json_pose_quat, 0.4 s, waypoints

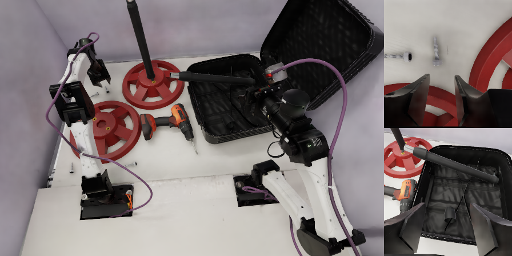R 211 -242 330, 94 28 -21, 29 -96 -1, 67. L 541 367 74, 41 11 -90, 38 -92 6, 37. Camera -200 -33 870, 49 -2 -87, -7 -100 -2
{"right": {"position": [0.211, -0.242, 0.330], "rotation": [0.094, -0.769, -0.111, -0.622], "gripper": 0.067}, "left": {"position": [0.541, 0.367, 0.074], "rotation": [0.014, -0.956, -0.197, -0.219], "gripper": 0.037}}

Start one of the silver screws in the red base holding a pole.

{"right": {"rotation": [0.094, -0.769, -0.111, -0.623], "gripper": 0.068}, "left": {"position": [0.526, 0.371, 0.056], "rotation": [0.033, -0.961, -0.206, -0.181], "gripper": 0.036}}
